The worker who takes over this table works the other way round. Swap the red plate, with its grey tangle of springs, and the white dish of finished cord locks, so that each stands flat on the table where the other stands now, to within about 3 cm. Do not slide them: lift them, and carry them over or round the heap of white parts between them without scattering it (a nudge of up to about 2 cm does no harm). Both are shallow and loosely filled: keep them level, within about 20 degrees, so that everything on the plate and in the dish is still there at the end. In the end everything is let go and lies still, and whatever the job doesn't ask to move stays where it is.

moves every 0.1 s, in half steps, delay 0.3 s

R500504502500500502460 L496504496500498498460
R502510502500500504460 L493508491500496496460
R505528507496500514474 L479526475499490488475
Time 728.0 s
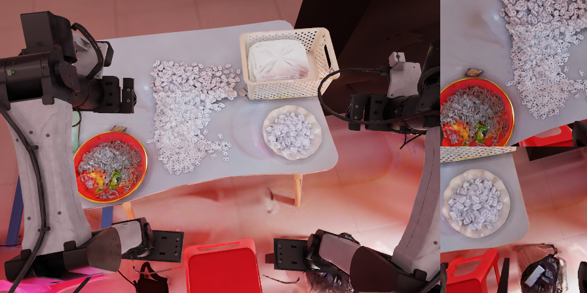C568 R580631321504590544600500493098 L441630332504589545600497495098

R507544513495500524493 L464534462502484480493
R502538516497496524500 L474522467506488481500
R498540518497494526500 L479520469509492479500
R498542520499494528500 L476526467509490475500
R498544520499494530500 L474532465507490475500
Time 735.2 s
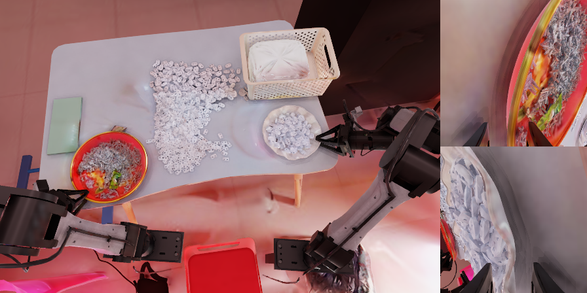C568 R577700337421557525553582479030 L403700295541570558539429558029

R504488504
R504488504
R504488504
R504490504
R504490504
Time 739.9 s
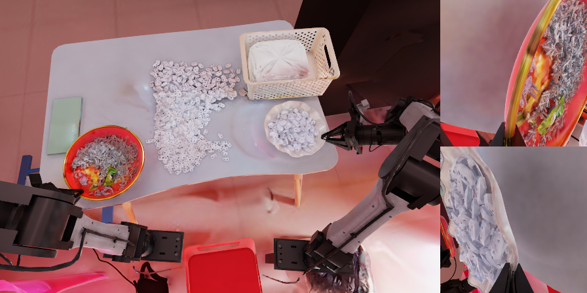C568 R575687334422558523554581478003 L405688295542571556538430560003

R507482509508502501498 L489480507505498505498
R507482511508504501498 L489480507505498505498
R507482511508504501498 L487480507505498505498
R507482509508504501498 L489480507506498503498
R507482509508504501498 L489480507506498503498
R507482509508504501498 L489480509506498503498
R507482509508504501498 L487480509505498505498
R507482509508504501498 L487480509506498503498
R505484509506502503498 L487480509506498503498
R503488508 L489482507505498505498
R501492508 L491482507506498503498
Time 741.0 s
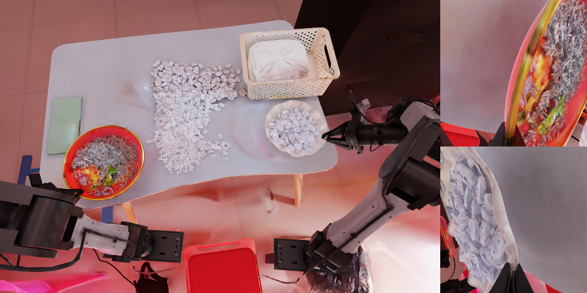C568 R576686334422558523555581479003 L405688295542572556538430561003

R499494506 L491482507506498503498
R499494506 L491482507506498503498
R499494506 L491482507506498503498
R499494506 L491482507506498503498
R500494504 L489484507506498503498
R500494504 L491488507506498503498
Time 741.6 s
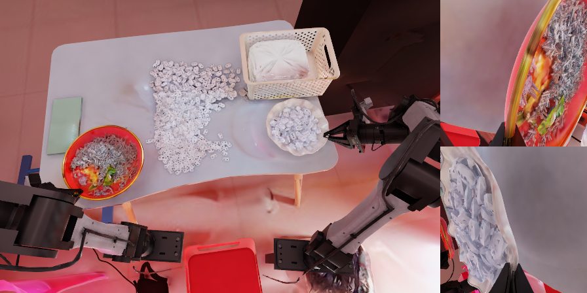C568 R576685335423558524555581480003 L405688295542572556538430561003

R500498504 L495492507506498503498
L497492506
L497492506
L497494506
L499496506
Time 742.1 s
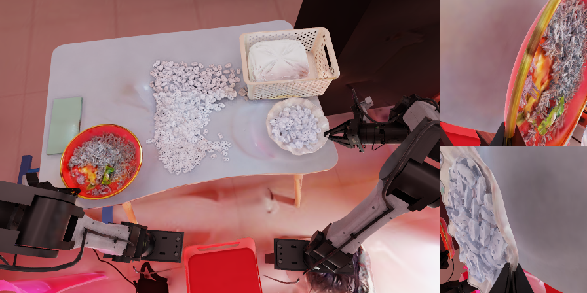C568 R576685335422558525555581481003 L404686296541572556539430560003

L499496506
L499494506
L499496506
L497496506
L497496506
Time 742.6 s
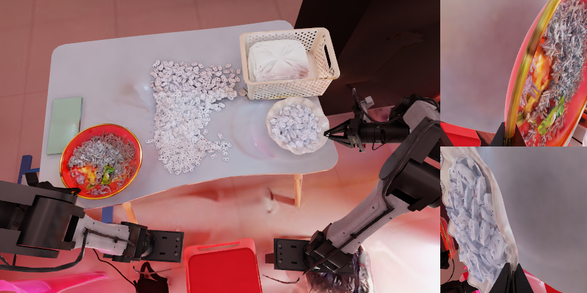C568 R576684336422557525554582481003 L404686296541572556539431560003

R500504500 L499496506
R496502500 L499494506
R492500497 L499490508
R471494493500502498498 L499480512504496500498
R451486486 L500468518504494500498
R426482475500504498498 L499458526504490502498
R409478471 L498454532506488501498
R411484471498504502498 L498456532504486498498
R409490469494506503498 L498456532504486496498
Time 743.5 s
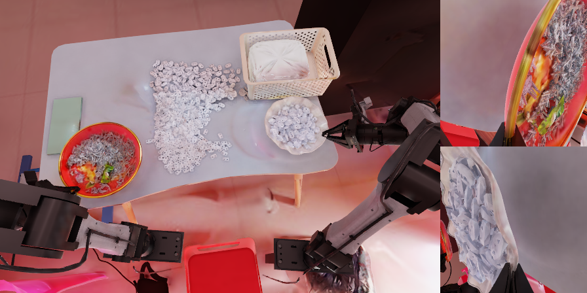C568 R574684335423558528555581483003 L404684297540572557540431561003

R409494471491508505498 L500456532504486496498
R403496467489508507498 L500452532504486496498
R403496469487508507498 L500450534504484496498
R405498467485510506498 L498450534504484496498
R407500467485510506498 L498452534504484496498
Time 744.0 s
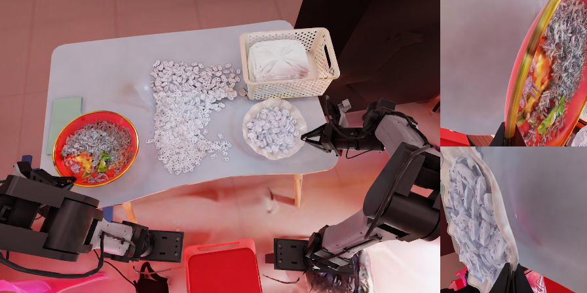C568 R557682331425559530558580488003 L404676301535573559537432563003

R409502467483512506498 L500450534504484496498
R411508469483512504498 L500450536504484496498
R417510470482514500498 L500450536506484497498
R419512472482516498498 L498450534506484497498
R422514477484518498498 L498452534506486497498
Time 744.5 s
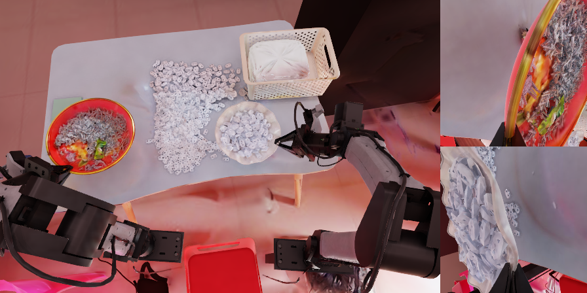C568 R539680328424557531557582489003 L404669306530574560533432566003

R426514481486520496498 L498452534506486497498
R427516483486520496498 L499456530506488497498
R429514488491522495498 L497460528506488497498
R432512492493522493498 L495464526506490499498
R434510494495524493498 L496470520506494501498
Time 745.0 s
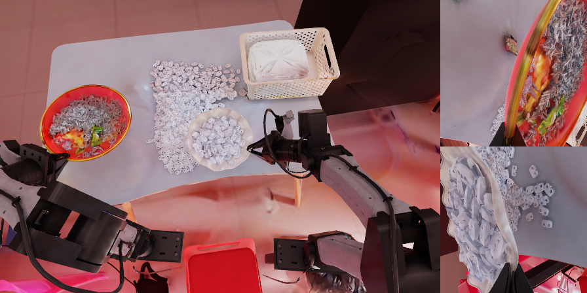C568 R519680323423556529555582487003 L405661311526574562528432568003

R434510500499524494498 L494476517506496501498
R435512505499526494498 L494478513506498503498
R435518507497526492498 L495482511506498503498
R432512512501526492498 L495482511506500503498
R429498522507526495498 L495484509506500503498
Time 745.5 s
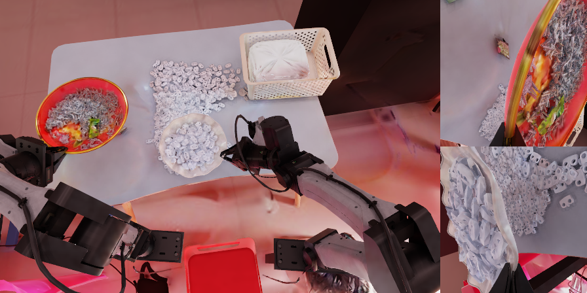C568 R499680317423557528555582485003 L406657314524573563523432570003

R422480531512524499498 L495484509506500503498
R418476533514524502498 L497484510506500503498
R418476531512524501498 L497484508506500503498
R418478527512524501498 L497482508506500503498
R416478527514524504498 L497482508506500503498
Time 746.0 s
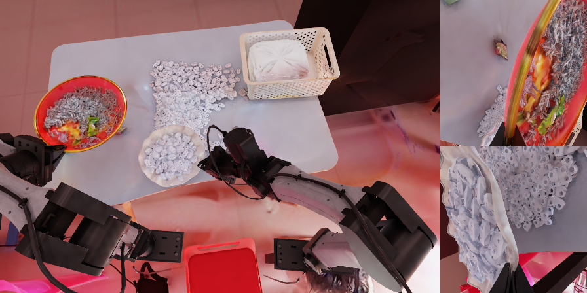C568 R483685313426562526559578480003 L405656314524573564522432570003

R416476527514524504498 L495482509506500503498
R414474526514524504498 L495484507506502503498
R414472526516524504498 L497484508506502503498
R415472524516524504498 L497486508506502503498
R417478523514524504498 L495484509506502503498
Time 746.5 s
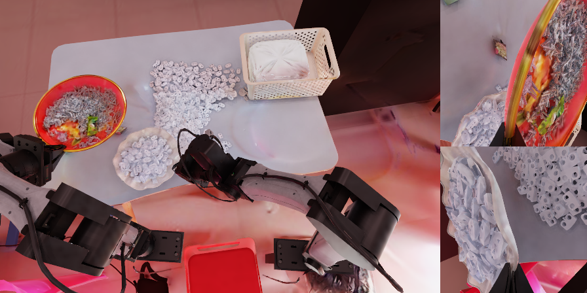C568 R466685310427563526560577479003 L405655314523573564522432570003

R415480522513524506498 L495484509506502503498
R427480524513522506498 L495484509506502503498
R437498523513522506498 L495486507506502503498
R443516524513522508498 L495486507506502503498
R459536523511522507498 L495486509506502503498
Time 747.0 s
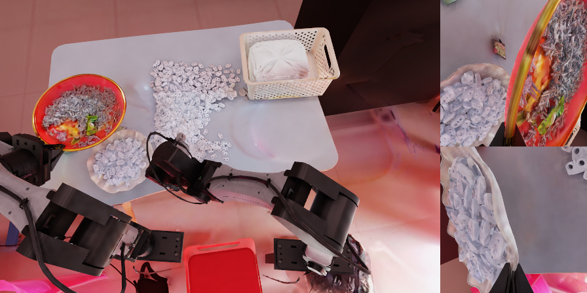C568 R448686308427563527560578480003 L405654314523573564522432570003

R475542523511520507498 L495486509506502503498
R487532525511518509498 L495486509506502503498
R491524521511518509498 L495488507506502503498
R500526514507516505498 L495488507506502503498
R507532511506514501498 L495488507506502503498
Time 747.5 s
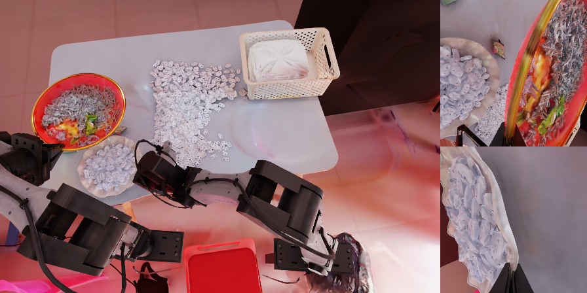C568 R439695308426562528558579479003 L405653314523573564522432570003

R507530509506514501498 L495488509506502503498
R507524509506512503498 L495488509506502503498
R507524507504512500498 L495488507506502503498
R509522507504512500498 L495488507506502503498
R509526505504512500498 L495488507506502503498
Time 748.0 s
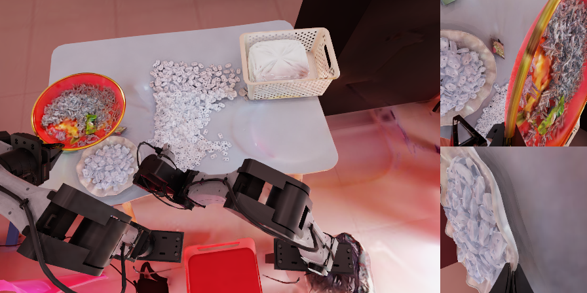C568 R437700309424559529555581480003 L405653314523573564522432570003

R512530503502512498498 L495488509506502503498
R514532504502512496498 L495488509506502503498
R514530504502512496498 L495488509506502503498
R516530504502512496498 L495488507506502503498
R516530504503512494498 L495490507506502503498
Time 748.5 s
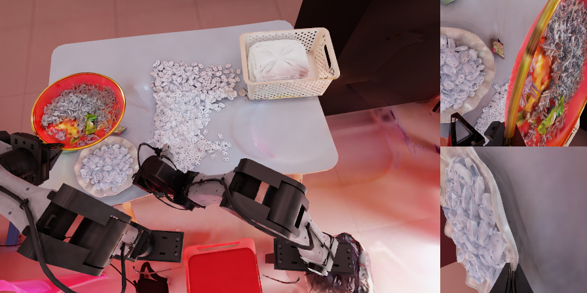C568 R436700309422556529553583481003 L405652314523573564522432570003

R518530504503514494498 L495490507506502503498
R518530504503514494498 L495490509506502503498
R518530504503514494498 L495490509506502503498
R518530504503514494498 L495490509506502503498
R518530504503514494498 L495490507506502503498
R516528504501512492498 L495490509506502503498
R516526504501510492498 L495492507
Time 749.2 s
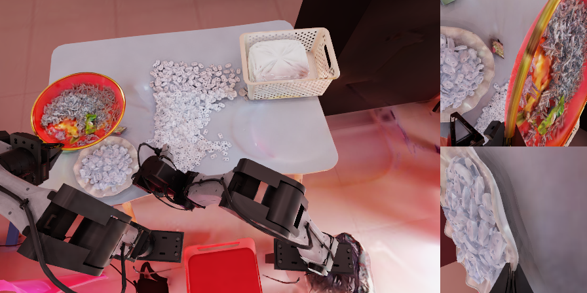C568 R435700309422555528552583481003 L405652314523573564522432570003

R516526504501508492498 L495492507
R516526504501508492498 L495492507
R515526506501508492498 L497492508
R515526506501508492498 L497494508
R515526506499506492498 L497494508
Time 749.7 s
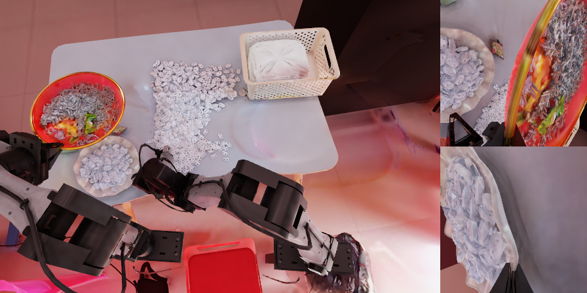C568 R435701308422554530551584480003 L405652314523573564522432570003

R516526504499506492498 L497494508
R516526504499506492498 L497494508
R515526506501506492498 L497494508
R515526506499506492498 L497494506
R515526506499506492498 L495496505
R515526506501506492498 L496498504
R515526506501506492498 L498500504
R515526506499506492498
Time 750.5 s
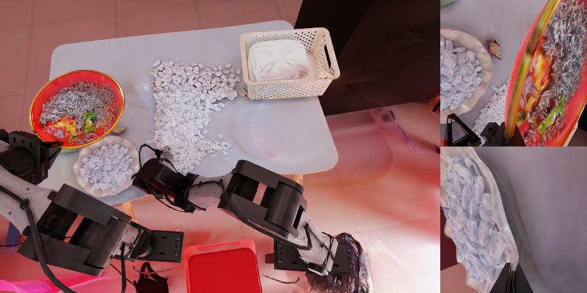C568 R435701308422554531551584480003 L405651315523573565523431569003

R515526506499506492498 L498502502
R516526504501506492498 L496502502
R515526506501506492498 L496502502
R501502506500504496525 L496502502
R489476507500500500525 L496502502
R483464508500500500516 L496502502
R472442515504502504500 L496502502
R478434516505502507500
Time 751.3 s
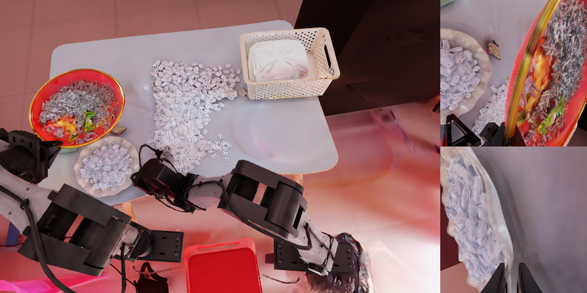C568 R436701308423556530552583479018 L405651315523572565523431568003

R486426515507502509500
R497418512507504509500
R499402510509504511500
R507394511511504511500
R519402512509504507500
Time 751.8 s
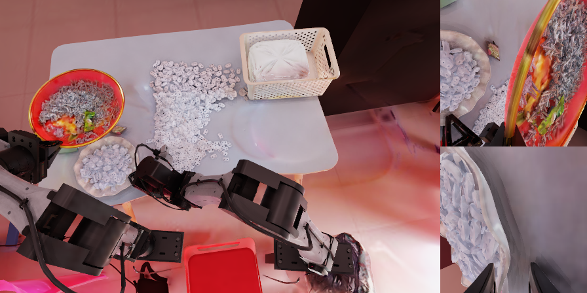C568 R435701308425560528556580477027 L405651315523572565524431568003

R547414513510504499500
R570426518511504493500
R570434520511502491500
R575434529513502491500 L502500500
R581438528515502490500 L504500500
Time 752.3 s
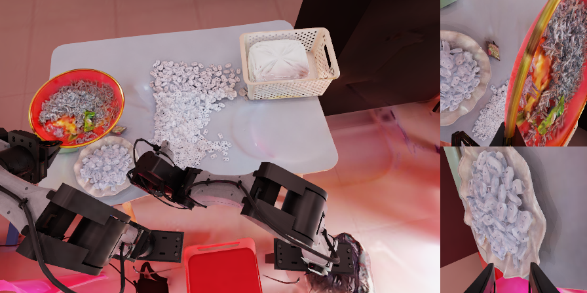C568 R437690306424559528555581478027 L405651315523572565524431568003

R588438524516500488500 L506500499
R564446524515500492500 L506500499
R562446523515500492500 L518500500500504498498
R572450522514500487500 L528500501500508498498
R588446524514500485500 L538500500500510498498
